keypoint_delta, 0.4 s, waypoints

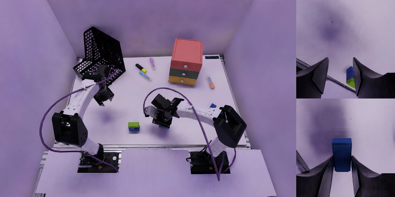R 71 901 368, -30 95 7, 23 0 97, 30. L -261 803 469, -22 95 23, 74 1 67, 43. Camera 952, -2 86 52, 100 2 0

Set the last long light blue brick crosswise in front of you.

R460500505503498497483498474 L500500500504500503497500497
